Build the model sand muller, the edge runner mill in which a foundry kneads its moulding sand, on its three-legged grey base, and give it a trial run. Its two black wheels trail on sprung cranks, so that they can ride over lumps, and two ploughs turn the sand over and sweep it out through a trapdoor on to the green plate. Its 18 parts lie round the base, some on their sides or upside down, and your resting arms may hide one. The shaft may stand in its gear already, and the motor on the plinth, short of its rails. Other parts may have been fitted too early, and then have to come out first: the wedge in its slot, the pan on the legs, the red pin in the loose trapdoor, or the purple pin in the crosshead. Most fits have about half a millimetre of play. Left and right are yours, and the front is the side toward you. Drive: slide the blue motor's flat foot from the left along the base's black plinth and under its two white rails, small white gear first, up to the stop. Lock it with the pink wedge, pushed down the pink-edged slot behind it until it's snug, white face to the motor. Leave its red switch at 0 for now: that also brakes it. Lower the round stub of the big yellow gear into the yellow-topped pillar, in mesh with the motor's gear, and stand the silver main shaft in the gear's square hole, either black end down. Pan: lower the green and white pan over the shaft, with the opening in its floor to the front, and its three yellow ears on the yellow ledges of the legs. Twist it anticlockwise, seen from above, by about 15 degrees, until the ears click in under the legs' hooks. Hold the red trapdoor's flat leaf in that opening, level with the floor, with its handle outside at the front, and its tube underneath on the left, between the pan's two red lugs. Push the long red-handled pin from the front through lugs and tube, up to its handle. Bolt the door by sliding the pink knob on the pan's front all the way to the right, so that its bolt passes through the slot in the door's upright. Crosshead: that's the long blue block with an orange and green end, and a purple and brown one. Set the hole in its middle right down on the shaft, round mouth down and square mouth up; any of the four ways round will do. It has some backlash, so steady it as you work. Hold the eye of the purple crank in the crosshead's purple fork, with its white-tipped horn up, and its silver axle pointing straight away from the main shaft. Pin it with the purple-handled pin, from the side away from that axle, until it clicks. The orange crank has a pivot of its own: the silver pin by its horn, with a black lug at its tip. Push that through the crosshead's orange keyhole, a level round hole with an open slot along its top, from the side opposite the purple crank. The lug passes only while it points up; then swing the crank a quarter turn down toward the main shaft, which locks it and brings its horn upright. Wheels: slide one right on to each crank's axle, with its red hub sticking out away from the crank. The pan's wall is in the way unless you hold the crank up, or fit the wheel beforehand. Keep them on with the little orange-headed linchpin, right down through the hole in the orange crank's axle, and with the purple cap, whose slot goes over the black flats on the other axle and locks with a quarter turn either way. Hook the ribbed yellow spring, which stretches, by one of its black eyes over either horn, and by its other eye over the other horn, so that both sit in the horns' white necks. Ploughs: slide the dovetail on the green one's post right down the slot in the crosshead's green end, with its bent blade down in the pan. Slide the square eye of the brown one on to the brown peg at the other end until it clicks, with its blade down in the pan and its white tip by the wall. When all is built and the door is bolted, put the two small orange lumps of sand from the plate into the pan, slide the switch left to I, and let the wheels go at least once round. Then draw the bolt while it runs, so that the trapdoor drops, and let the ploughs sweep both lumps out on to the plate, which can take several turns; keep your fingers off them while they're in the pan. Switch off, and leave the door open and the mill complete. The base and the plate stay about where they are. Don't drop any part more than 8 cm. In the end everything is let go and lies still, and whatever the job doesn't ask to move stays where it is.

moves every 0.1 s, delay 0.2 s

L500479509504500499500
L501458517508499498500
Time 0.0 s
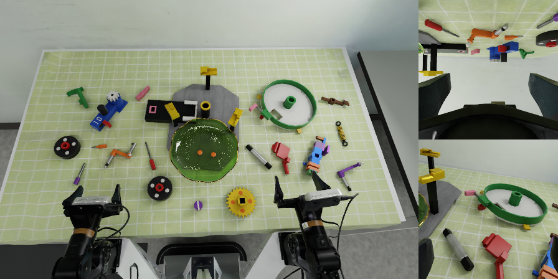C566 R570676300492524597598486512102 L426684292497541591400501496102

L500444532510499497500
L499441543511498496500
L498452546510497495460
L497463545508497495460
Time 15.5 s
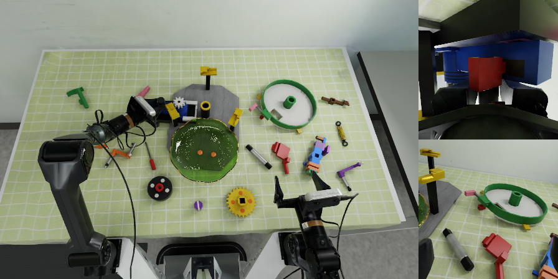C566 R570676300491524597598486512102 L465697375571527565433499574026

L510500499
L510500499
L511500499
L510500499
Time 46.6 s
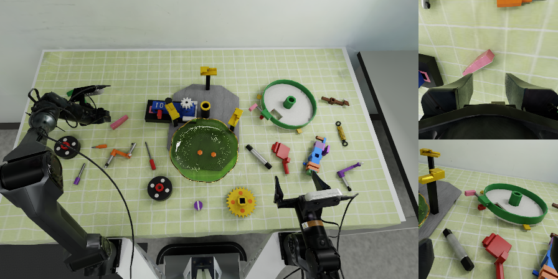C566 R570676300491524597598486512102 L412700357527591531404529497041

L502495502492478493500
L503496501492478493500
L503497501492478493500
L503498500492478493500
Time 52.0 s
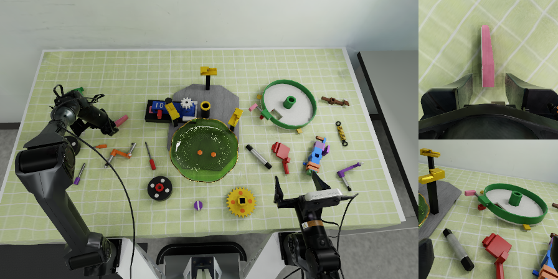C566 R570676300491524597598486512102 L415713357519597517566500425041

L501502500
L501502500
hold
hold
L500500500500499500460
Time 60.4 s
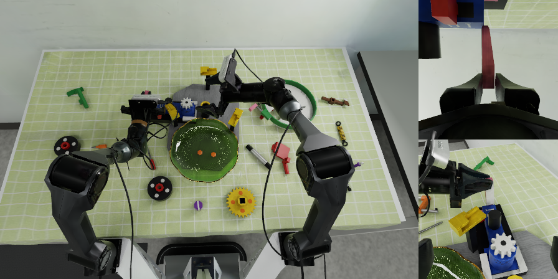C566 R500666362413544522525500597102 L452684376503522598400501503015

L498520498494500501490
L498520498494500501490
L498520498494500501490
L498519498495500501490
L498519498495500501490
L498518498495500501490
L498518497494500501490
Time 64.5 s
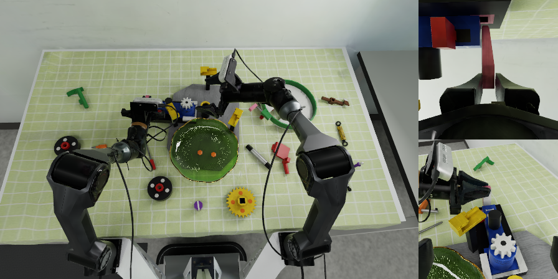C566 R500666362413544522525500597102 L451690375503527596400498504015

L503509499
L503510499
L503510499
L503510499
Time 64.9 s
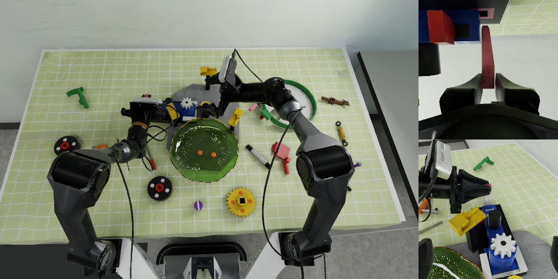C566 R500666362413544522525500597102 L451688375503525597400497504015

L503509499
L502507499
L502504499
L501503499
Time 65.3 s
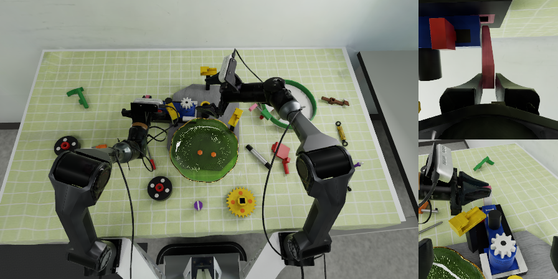C566 R500666362413544522525500597102 L452690375503526597400497504015

L501502499
hold
L501503500
L500504500
L500506500
L500506499
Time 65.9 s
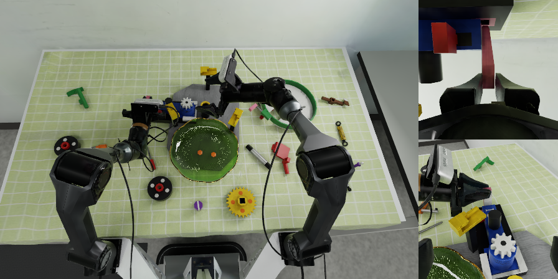C566 R500666362413544522525500597102 L452691375503526596400498504015

L500508499
L500509499
L500508499
L500511499
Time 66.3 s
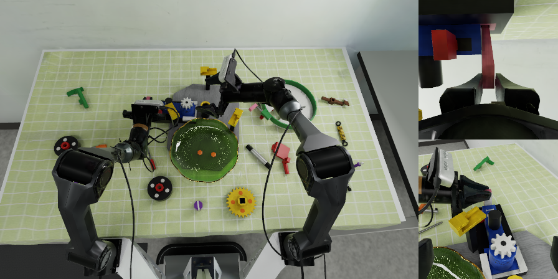C566 R500666362413544522525500597102 L452692375504526597400498504015

L501514500
L501514500
L500500500500500500490
hold
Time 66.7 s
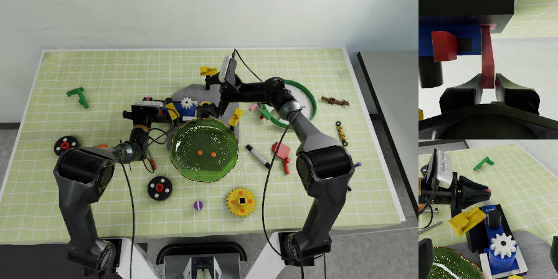C566 R500666362413544522525500597102 L452692375504524597400498504015

L500502500
L500502500
L500500499
L501498497497499501490
L501499497497499501490
L502500497497499501490
L501500498
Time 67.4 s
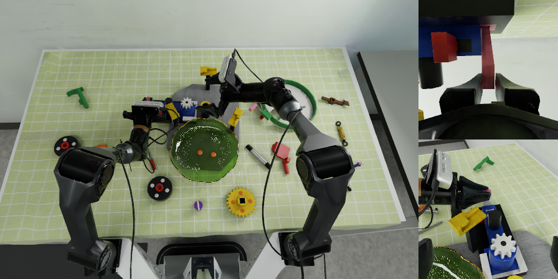C566 R500666362413544522525500597102 L452692375503524597400497504015

L501502498
L502505499
L502507499
L502509499
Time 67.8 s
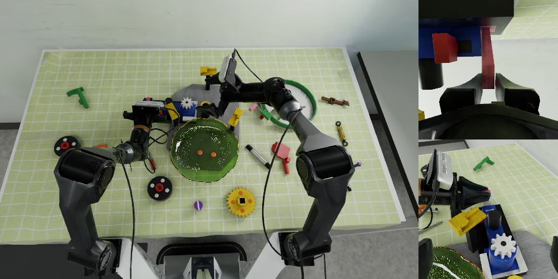C566 R500666362413544522525500597102 L452693375503525597400497503015

L502512499
L501512498
L501512498
L501515498
L501516498497500501490
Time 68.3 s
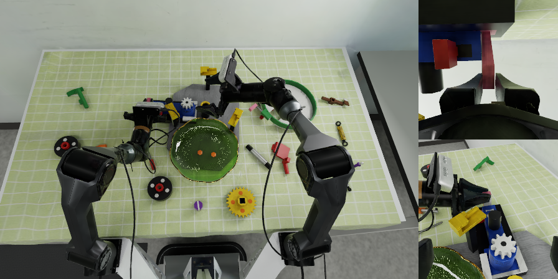C566 R500666362413544522525500597102 L452694375502524597400497503015

L501518497496500501490
L500520496494500501490
L500521496494500501490
L500523495493500501490
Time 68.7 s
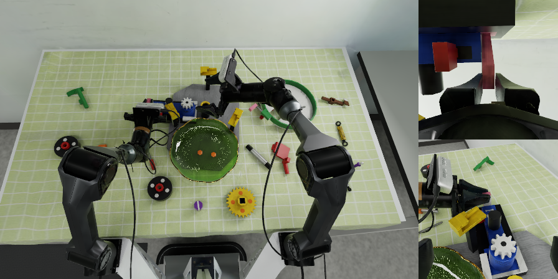C566 R500666362413544522525500597102 L452694375502523597400497503015

L500525494492500502490
L500525493491501503490
L500527493491501503490
L500530492490501503490
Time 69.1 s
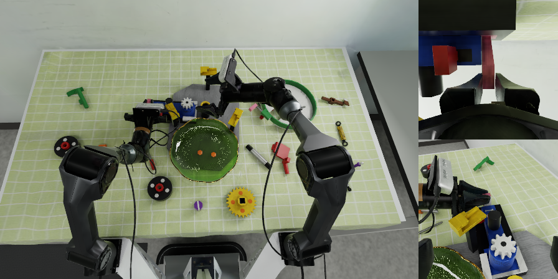C566 R500666362413544522525500597102 L452695375502523597400498503015

L500531491489501503490
L499533490488501503490
L499536489488501503490
L499537489487501503490
L499538488487501504490
L499541487486501504490
L499540487486501504490
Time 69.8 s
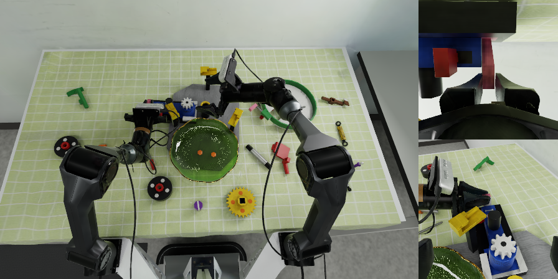C566 R500666362413544522525500597102 L452696375502524597400499502015

L499543486485501504490
L499545485484501505490
L499546484484501505490
L499549483483501505490
L499552483482502505490
L499553482481502505490
L498552482482501505490
L498552482482501505490
L499552482482501505490
L499552482482501505490
L499552482482502505490
L499552482482502505490
L498552482482501505490
L498552482482501505490
L499542485485501504490
L499532489489501503490
L499524492492501503490
L499516495495500502490
L500508497497500501490
L500500500500500500490
L500501500500500501517
L500503500499500501517
L500503499499500501512
L499502499
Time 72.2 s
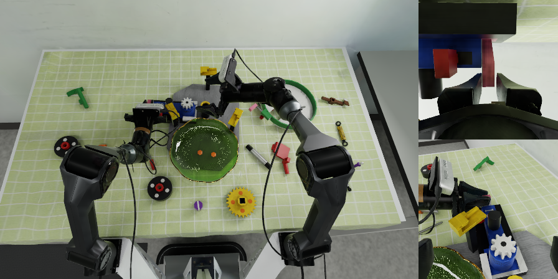C566 R500666362413544522525500597102 L452696375502524597400500502024

L500502500
L499503500
L499502500
L499502500
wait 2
R506502486500499496500 L500500494
R511503472499497493500 L500499489
R516504461499496490500 L500498484
R514503469499497492500 L499495487
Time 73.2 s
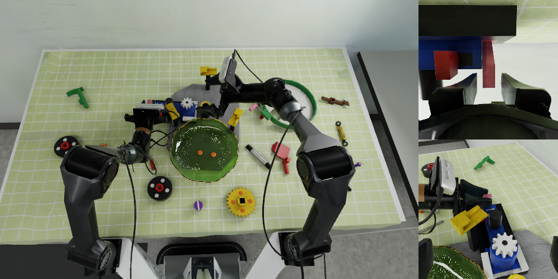C566 R501666360414545522524500597102 L452697374502525597400499503030

R515504468499496492500 L498492486
R517507464498496491500 L497491485
R520508459498496490500 L498489483503499499500
R516506468499497492500 L498489488503499499500
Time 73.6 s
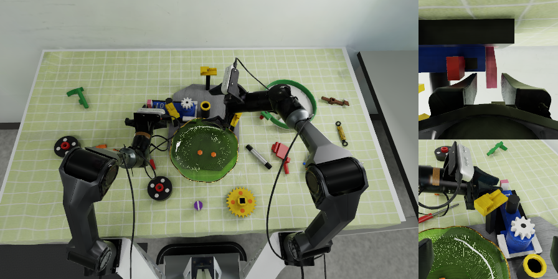C566 R505667350417553518519497598102 L453698370503527596400498504030

R516508468499497493460 L497490493503499498500
R518510465498497492460 L497491497503499498500
R521512460498497491469 L497491498503498498500
R516509469498497492488 L497491499502498498500
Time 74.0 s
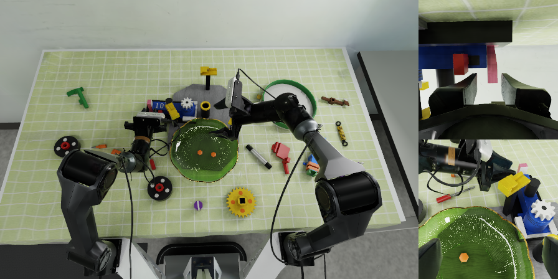C566 R510668339421560514515497599077 L453697367504526596400498504030

R517510469498497492500 L498492499502499498500
R518512466498497492500 L498494499
R521515460498497491500 L498497499
R517512469498498493500 L499498499
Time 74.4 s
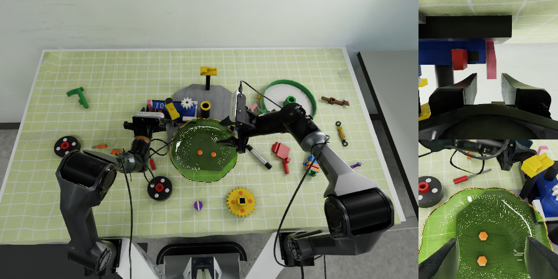C566 R515671328426566510510496599056 L453695366503525597400498504030

R517513469498497493500
R519515467498497492500
R521517461497497491500
R517514470498498493500
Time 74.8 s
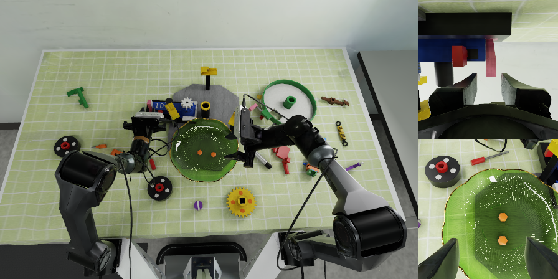C566 R521674318431572507506496600056 L453695366503524597400499503030

R517515470498498493500
R518518468498498493500
R521521463497497492500
R517517472498498493500
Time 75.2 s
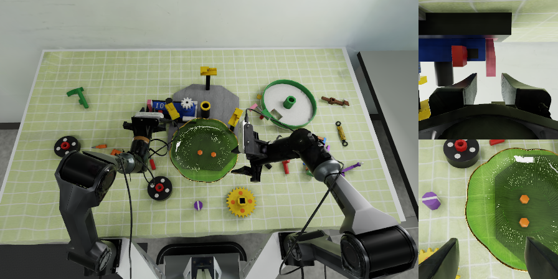C566 R526678308436577504503497600056 L453695366503524597400499503030

R517518472498497493500
R518520469498497493500
R519523466498497493500
R516519472499497494500
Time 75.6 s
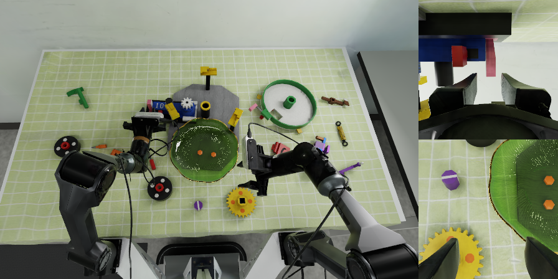C566 R531683299442581501500499600056 L453695366503524597400499503030

R513520480500498495500
R510520486500499496500
R509520489500499496500
R508518491501500497500
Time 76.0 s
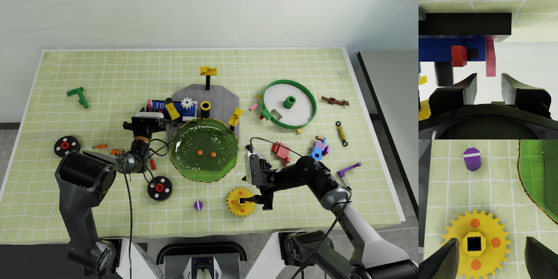C566 R535689290446584497496501600056 L453695366503524597400499503030

R507515493
R506513493501499498500
R505511495
R505510495
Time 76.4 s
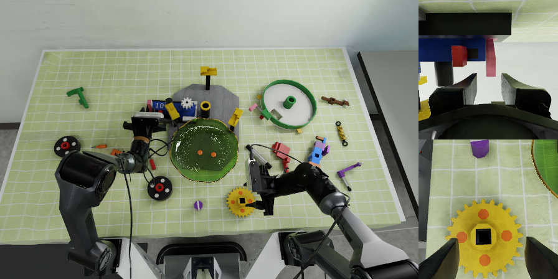C566 R537694287448585497496501600056 L453695366503524597400499503030

R505511495500501498500
R504511495
R503508496
R503506497
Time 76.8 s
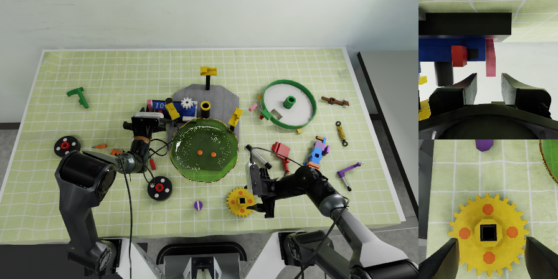C566 R538696286449586497495501600056 L453695366503524597400499503030

R502504497
R501503497
R501504497
R502504497
R502503498
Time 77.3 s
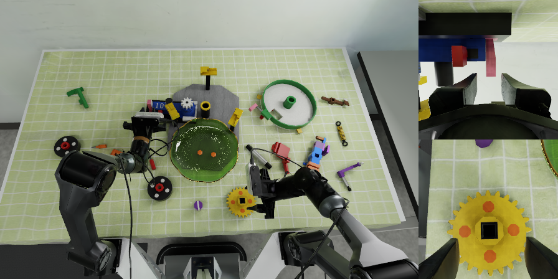C566 R539697286449586497496501600056 L453695366503524597400499503030

R501501499
hold
hold
hold
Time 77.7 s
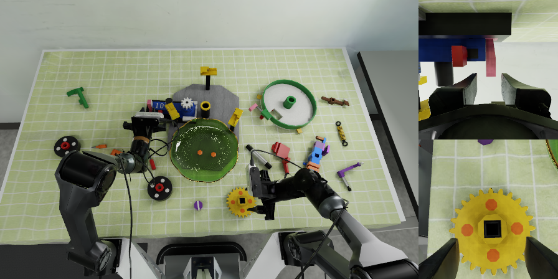C566 R539698285450586497496501600056 L453695366503524597400499503030

R497505500
R494510500
R495508501
R494509500
R494510499
R494511499
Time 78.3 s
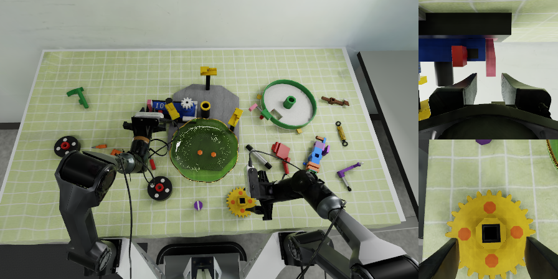C566 R538700285450586498496500600056 L453695366503524597400499503030

R497508500
R497507500
R496508499
R496509499
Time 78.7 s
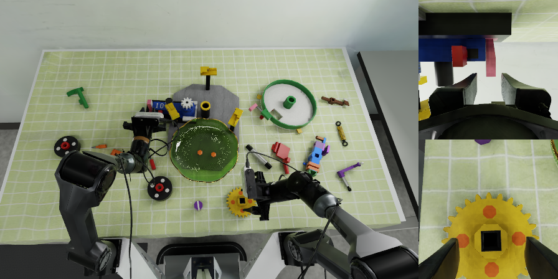C566 R536702285450586499496500600056 L453695366503524597400499503030

R496509499
R497506499
R499504499
R500503499
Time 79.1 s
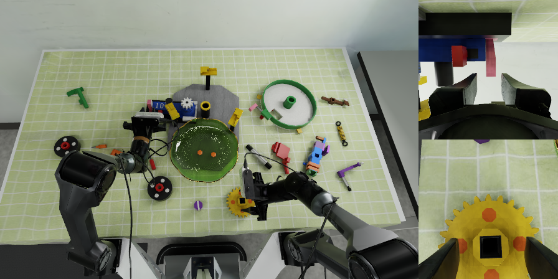C566 R535704286450586499496500600056 L453695366503524597400499503030

R500503498
R500503498
R500502498
hold
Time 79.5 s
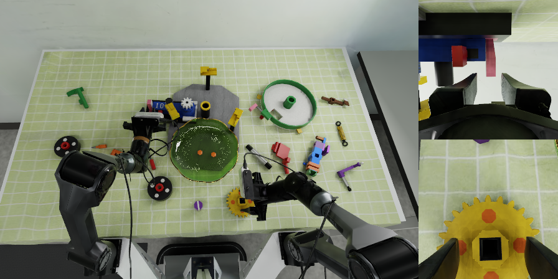C566 R535705286450586499496500600056 L453695366503524597400499503030

hold
hold
R500500500500499500460
R500500500500499500460
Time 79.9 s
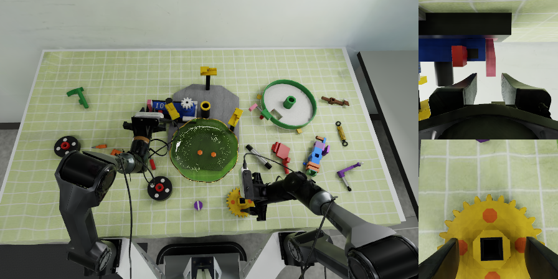C566 R535705285450587498496500600056 L453695366503524597400499503030

R500500500500500500460
R499500500500500501471
R500500500500500501471
R500500500500499500471
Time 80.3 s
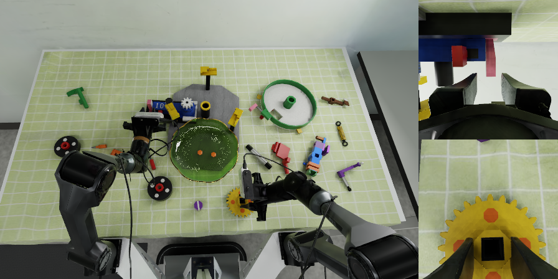C566 R535705285450587498496501600030 L453695366503524597400499503030

hold
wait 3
R499485502
R498471504500500500490
R493459520502502501490
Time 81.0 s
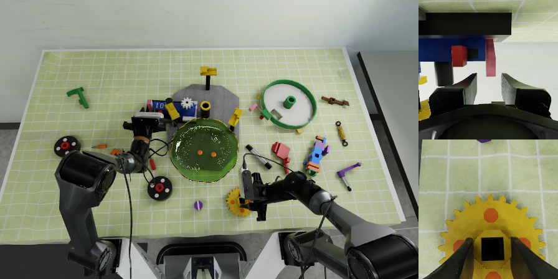C566 R535705285450586497495501600030 L453695366503524597400499503030

R488454535504504502490
R484452547505505502490
R482452552505506502490
R482454554504508501490
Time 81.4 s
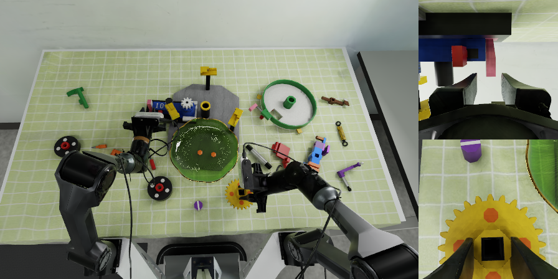C566 R532694292449586499497499600030 L453695366503524597400499503030

R482456556503509500490
R484462550502510500490
R487469544502510500490
R489473539502510500490
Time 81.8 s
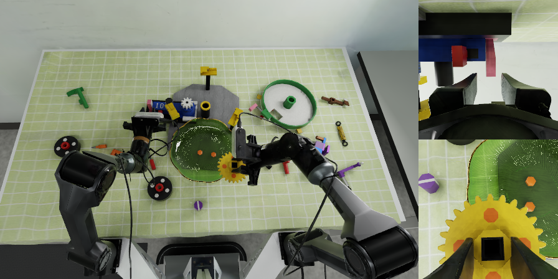C566 R525680310449586506505496600030 L453695366503524597400499503030

R492479529502507500490
R491480530502508500490
R490480534501510500490
R488478540502512500490
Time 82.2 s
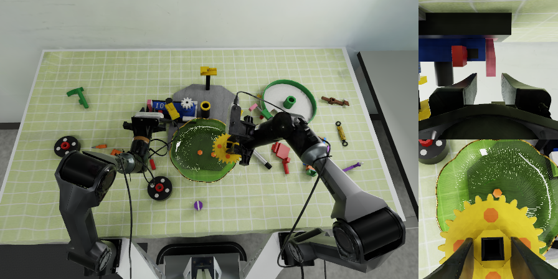C566 R522673321450586511514496599030 L453695366503524597400499503030

R491481532502510501490
R491482533502511501490
R490483536502512501490
R488482542502515501490
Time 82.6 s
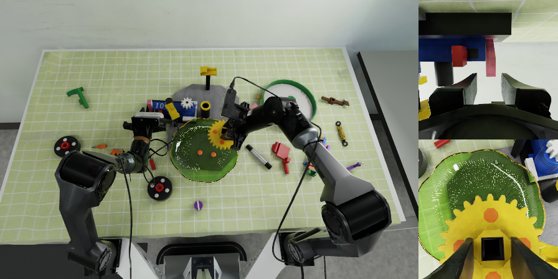C566 R518670332453587514524497597030 L453695366503524597400499503030

R491484533503512501490
R490488534502513502490
R488490537502514502490
R487491542502516502490
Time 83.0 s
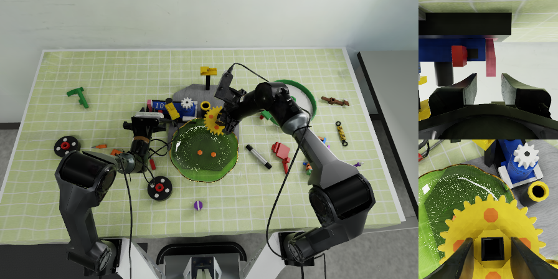C566 R514668343456587520537498593030 L453695366503524597400499503030

R487496543502518503490
R487501542502518503490
R487503540502517503490
R487505537503516503490
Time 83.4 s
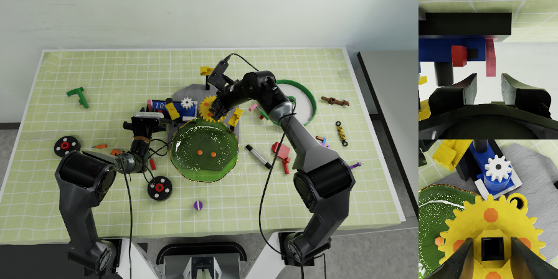C566 R510670354460588525552500585030 L453695366503524597400499503030

R489505533504514504490
R490504528505512504490
R492501525505510504490
R492497522505509503490
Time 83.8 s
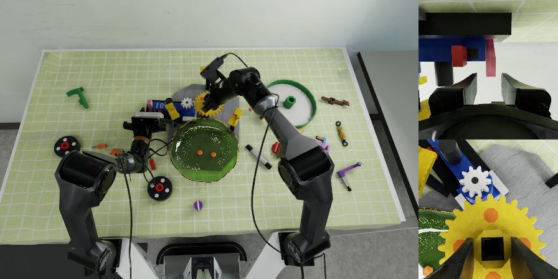C566 R506678363464589528565503576030 L453695366503524597400499503030

R494491517506506503490
R495490513506504503490
R496490511506502503490
R496492511506502503490
